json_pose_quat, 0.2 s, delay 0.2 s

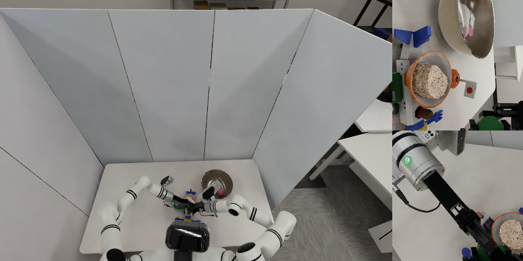R 311 -39 172, 26 64 -73, 66 -67 -35, 39. L 318 -32 171, -20 -80 -57, -13 -56 82, 39. Camera -84 -34 1295, 66 -4 -75, -4 -100 1
{"right": {"position": [0.311, -0.039, 0.172], "rotation": [0.280, -0.880, -0.298, -0.242], "gripper": 0.039}, "left": {"position": [0.318, -0.032, 0.171], "rotation": [0.460, 0.880, -0.103, -0.058], "gripper": 0.039}}

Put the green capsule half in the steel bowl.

{"right": {"position": [0.311, -0.040, 0.173], "rotation": [0.279, -0.880, -0.299, -0.242], "gripper": 0.022}, "left": {"position": [0.318, -0.033, 0.171], "rotation": [0.463, 0.878, -0.104, -0.058], "gripper": 0.054}}
